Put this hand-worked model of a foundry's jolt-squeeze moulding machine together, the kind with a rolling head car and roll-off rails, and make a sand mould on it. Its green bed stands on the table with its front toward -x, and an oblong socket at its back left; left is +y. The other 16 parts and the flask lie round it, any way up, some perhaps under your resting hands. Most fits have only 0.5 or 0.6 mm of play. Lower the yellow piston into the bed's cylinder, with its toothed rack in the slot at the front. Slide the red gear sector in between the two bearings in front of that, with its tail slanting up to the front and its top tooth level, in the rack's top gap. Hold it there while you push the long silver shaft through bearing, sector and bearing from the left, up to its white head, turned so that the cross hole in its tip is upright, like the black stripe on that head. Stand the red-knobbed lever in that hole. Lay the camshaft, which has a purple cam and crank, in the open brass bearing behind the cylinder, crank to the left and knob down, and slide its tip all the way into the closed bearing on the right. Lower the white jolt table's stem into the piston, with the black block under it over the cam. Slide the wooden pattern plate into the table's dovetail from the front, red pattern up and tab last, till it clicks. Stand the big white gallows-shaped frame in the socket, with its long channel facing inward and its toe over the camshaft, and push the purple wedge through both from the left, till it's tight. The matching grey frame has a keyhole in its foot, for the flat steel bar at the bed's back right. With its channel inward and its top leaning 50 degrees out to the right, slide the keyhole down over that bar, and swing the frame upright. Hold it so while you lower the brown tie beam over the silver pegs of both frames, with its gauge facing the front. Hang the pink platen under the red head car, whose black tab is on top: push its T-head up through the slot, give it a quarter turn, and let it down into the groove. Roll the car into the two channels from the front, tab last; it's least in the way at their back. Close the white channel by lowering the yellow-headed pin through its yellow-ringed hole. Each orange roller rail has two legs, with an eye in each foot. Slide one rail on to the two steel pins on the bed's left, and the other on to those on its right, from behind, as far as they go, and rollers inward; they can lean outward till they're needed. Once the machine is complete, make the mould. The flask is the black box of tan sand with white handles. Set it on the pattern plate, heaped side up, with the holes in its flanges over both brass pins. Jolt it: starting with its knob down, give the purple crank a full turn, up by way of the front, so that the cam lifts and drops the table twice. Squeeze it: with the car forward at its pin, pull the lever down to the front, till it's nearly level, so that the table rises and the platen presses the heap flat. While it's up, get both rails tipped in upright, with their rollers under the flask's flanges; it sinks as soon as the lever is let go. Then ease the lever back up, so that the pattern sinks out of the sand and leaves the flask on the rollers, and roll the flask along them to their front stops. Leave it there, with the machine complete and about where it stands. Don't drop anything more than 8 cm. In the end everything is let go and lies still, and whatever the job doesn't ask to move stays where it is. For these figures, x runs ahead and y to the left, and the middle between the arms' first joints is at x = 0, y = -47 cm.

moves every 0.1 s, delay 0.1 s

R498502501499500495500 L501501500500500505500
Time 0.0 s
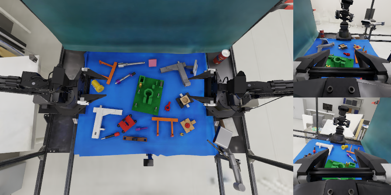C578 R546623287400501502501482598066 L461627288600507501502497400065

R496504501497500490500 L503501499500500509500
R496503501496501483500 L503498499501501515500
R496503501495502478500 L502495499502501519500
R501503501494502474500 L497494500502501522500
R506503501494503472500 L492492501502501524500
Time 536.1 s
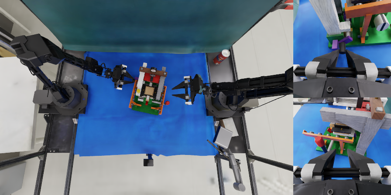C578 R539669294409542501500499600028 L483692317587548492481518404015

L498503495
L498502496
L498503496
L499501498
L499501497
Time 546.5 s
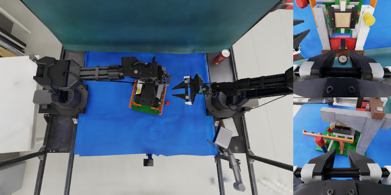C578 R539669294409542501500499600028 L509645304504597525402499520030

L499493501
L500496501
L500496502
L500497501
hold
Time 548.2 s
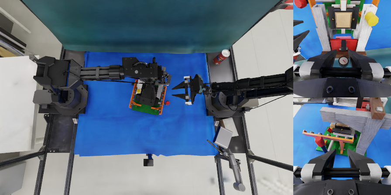C578 R539669294409542501500499600028 L510648305504597525402499521030

L498510503501499500500
L497508503
L497509502
L498508502
L498506502
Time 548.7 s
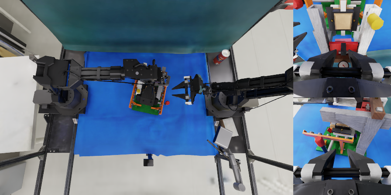C578 R539669294409542501500499600028 L510652306505597525402499521030

L498505502
L497505503
L497505502
L497503502
L498501501
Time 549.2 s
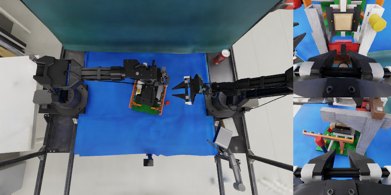C578 R539669294409542501500499600028 L510653306505597525402499521030

L498501501
L498501502
L498500502
L498501501
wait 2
L499500500500500499470
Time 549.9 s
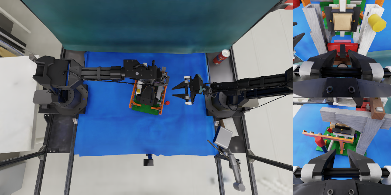C578 R539669294409542501500499600028 L509654306504597525402499520030

L499500500500500499470
L500499500500500500484
L501499500500500500487
L501500500500500500487
L501499500500500500487
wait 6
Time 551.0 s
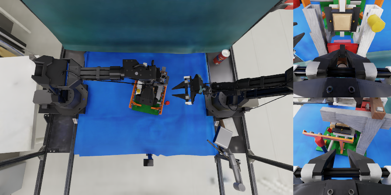C578 R539669294409542501500499600028 L509654306504597525402499520014

hold
L500500497
L499500494
L498500489
L497500484
L495500477
L494500472
L493500471
L492500474
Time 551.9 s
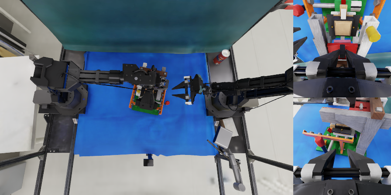C578 R539669294409542501500499600028 L508654301504597526402499519014

L493500480
L494500483
L494500485
L494500486
L495500487
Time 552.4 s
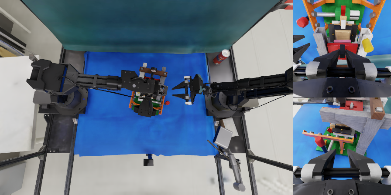C578 R539669294409542501500499600028 L507654294504597526402499519014

L495500487
L495499488
L495500489
L495500491
L495500491
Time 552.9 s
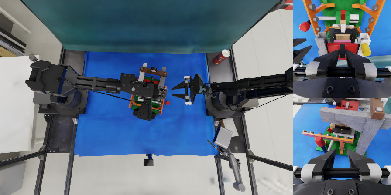C578 R539669294409542501500499600028 L507654291504597526402499519014

L496500493
L496499493
L496500494
L496500495
L496500495
L496500495
L497499496
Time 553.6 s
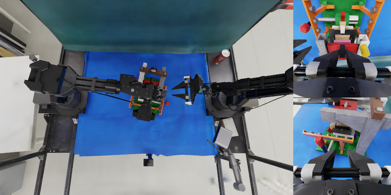C578 R539669294409542501500499600028 L506654290504597526402499519014

L498500497
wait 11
L500501499
hold
hold
hold
hold
hold
hold
hold
hold
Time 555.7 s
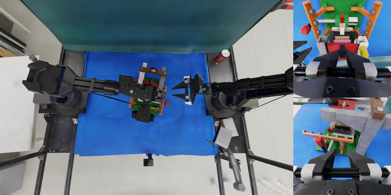C578 R539669294409542501500499600028 L506654289504597526402499520014

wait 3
L500500500500500500514
L500502500500500500514
L500502500500500500511
hold
L500499503
L500500503
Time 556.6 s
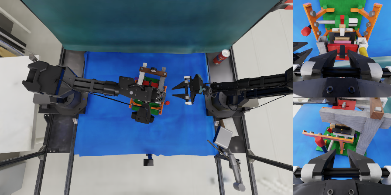C578 R539669294409542501500499600028 L505654288505597526402499520026

hold
L500499502
L500501502
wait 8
R496499494500497501472 L500490498
R492499488500494502472 L501480495
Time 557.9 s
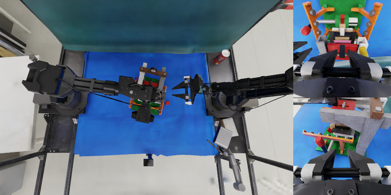C578 R539669293409542500500499600016 L505654289504597526402499520026

R487498481499491503485 L496474483
R484496477499489504500 L492475470499501499500
R487496479499491504500 L486489468495503497500
R490497483499493503500 L482501471491505495500
R494498489499496502500 L477512480488503495500
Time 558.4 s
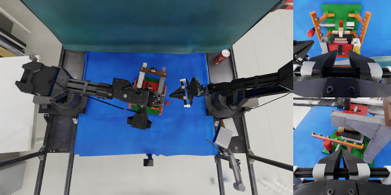C578 R535669287408538489488500599000 L501647280507598520403503522026

R496497494 L474518485487502495500
R497498496 L471522487486501496500
R498499497 L469524488486499495500
R497498498 L473526491489498496500
R498498498 L478528492491498497500
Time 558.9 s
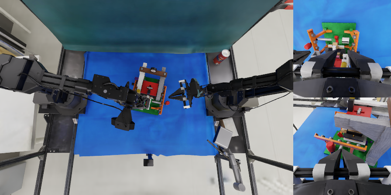C578 R534669286408538488487500599000 L490653275516599503403515522026

R498498498 L488528495495499499500
R499499498 L494527497
L498519500
L499512500
L499509500
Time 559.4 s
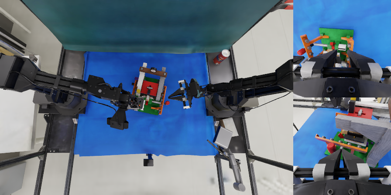C578 R534668285408537487486500599000 L486661273519598497404519520026

L498509499
L499508500
L499509499
L499508500
L500506500
L499503500
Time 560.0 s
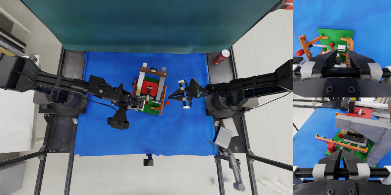C578 R534668285408537487486500599000 L486662273518598497404518520026

hold
hold
hold
hold
R496502498 L500500500500500500538
R491504497 L500501500500500501538
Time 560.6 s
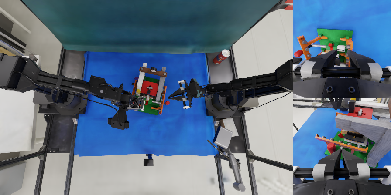C578 R534669285408537487487500599000 L485663273517598497404518520033

R490503494 L501500500500500500524
R492501493 L500499500500500500505
R495500491
R496498488
R497499485
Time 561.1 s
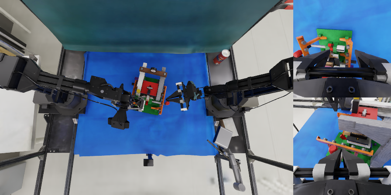C578 R530670282408537487487501599000 L485663274517599497403517520064

R497500482
R496501479 L501498499
R495502477
R496504477
R495504479
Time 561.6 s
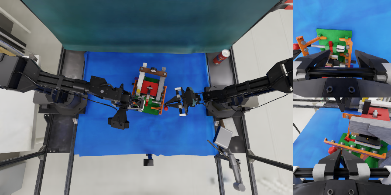C578 R529670275408538488488501599000 L485663274516599497403517520064

R497503485
R497503486
R497503488
R497504488
R498502491
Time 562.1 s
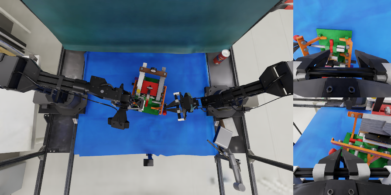C578 R527673269408538489488501599000 L485663274517599497403517520064

R499503492
R499504491
R499504491
R499503491
R500502493
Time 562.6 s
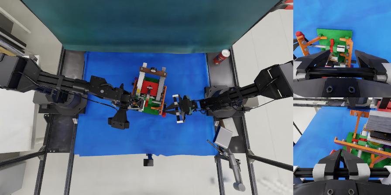C578 R526675267408538489488501599000 L485663273517599497403517520064

R500501495
R501500497
R501499497
R501499497
R501500497
R501500497
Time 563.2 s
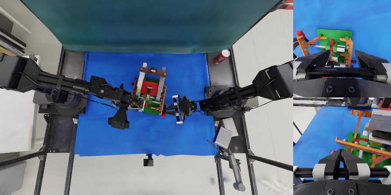C578 R526675266408537489488501599000 L485663273517599497403517520064

R501499497
R501500498
hold
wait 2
R500503498
R500505495
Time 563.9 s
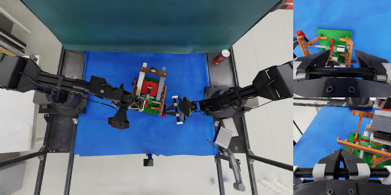C578 R526675265408537488487500599000 L485663273517599497403517520064

R501508494
R500509493
R499510494
R498511493
R498510494
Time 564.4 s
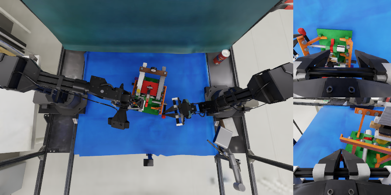C578 R526679263408537488487500599000 L485663273517599497403517520064

R499509495
R500507497
R500507498
R499508498
R500507498
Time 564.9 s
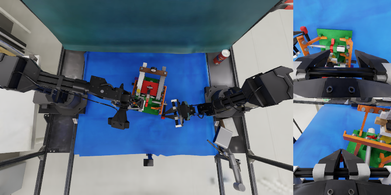C578 R526681261408537488486499599000 L485663273517599497403517520064

R500506498
R500507499
R500506499
R500504500
R501504500
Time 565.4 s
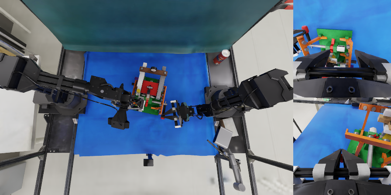C578 R525682261408536488486499599000 L485663273517599497403517520064

R501503500
R501503500
R502504500
R501503500
R501503500
R501502501
hold
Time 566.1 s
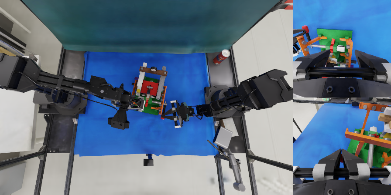C578 R525683261408537488487500599000 L485663273517599497403517520064

hold
R501502500
R500503500
R500505500
R500505498
R501504499
R501504500
R501504500
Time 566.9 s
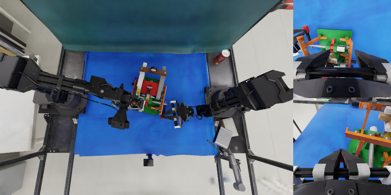C578 R525683260407536488487500599000 L485663273517599497403517520064

R501503500
R501503500
R501503499
R500503500
R501503500
R501503500
R501503499
R501503500
R501503499
R501504500
R500502500
R501503499
R501502500 L499508500
R501501500 L499514500
R501501500 L498519500
R501501501 L496523501
L498522500
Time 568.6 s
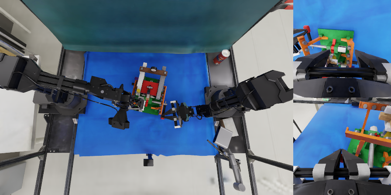C578 R525684260408536488487500599000 L486665273519598497404520519064

L499521500
L502516499
L504513498
L509508498
L513503497
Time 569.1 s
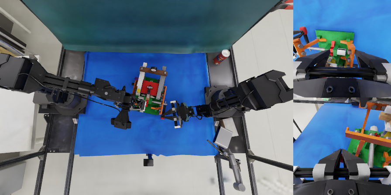C578 R525684260408536488487500599000 L488670273518598497404518519064

L515501496
L516501496
L514503496
L513503496
L509503497
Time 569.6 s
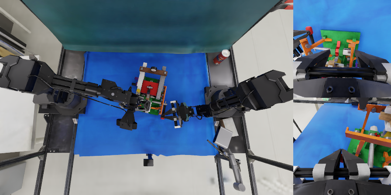C578 R525684260408536488487500599000 L494669272518598497404518520064

L506503498
L501498498
L498493499
L497487499
L497482499
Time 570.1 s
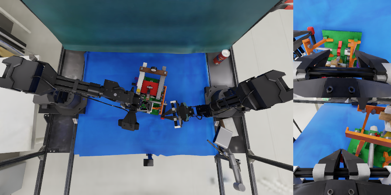C578 R525684260408536488487500599000 L495668272516599497403517520064

L504480498
L511482497
L524491494
L533500492
L538507491
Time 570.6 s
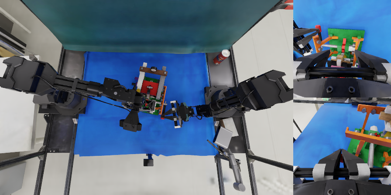C578 R525684260408536488487500599000 L501661271518598497404518520064

L536508492
L526507494
L521506494
L519504494
L517504495
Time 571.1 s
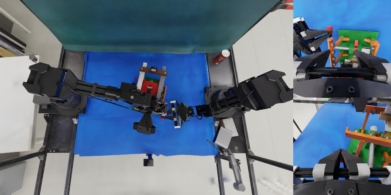C578 R525684260408536488487500599000 L512663268517598497404517520064

L514504496
L511504496
L510502496
L507505498
L504507498
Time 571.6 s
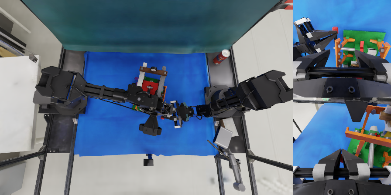C578 R525684260408536488487500599000 L518664267517599497403517520064

L503508498
L504507498
L502506497
L501504498
L501502498
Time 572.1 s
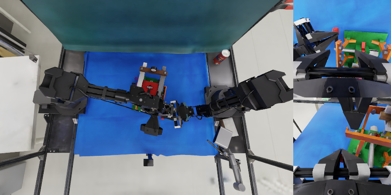C578 R525684260408536488487500599000 L519666267517599497403517520064

L500502498
L500502498
L500502498
L500502499
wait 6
L500508500
L499516500
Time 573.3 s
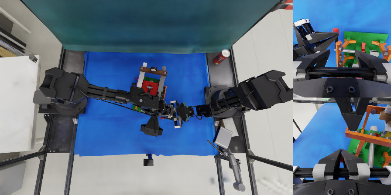C578 R525684260408536488487500599000 L519667267517598497403517520064

L497521501
L495522501
L491516502
L488510503
L485502503
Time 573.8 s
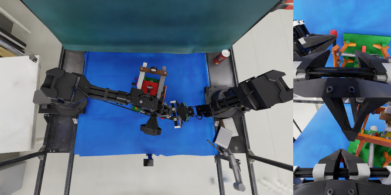C578 R525684260408536488487500599000 L518674267517599497403517519064

L484493504
L484488504
L483489504
L484490504
L486492504
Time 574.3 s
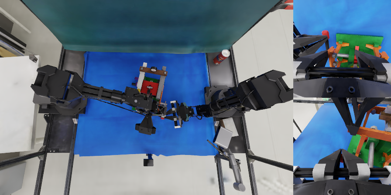C578 R525684260408536488487500599000 L512675268516599497403516519064

L490493504
L492494503
L496488502
L500483501
L501477501
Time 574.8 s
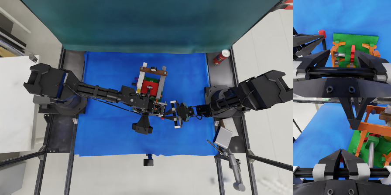C578 R525684260408536488487500599000 L508673268515599497403515519064

L503472501
L498470503
L492470503
L494478503
L496487503
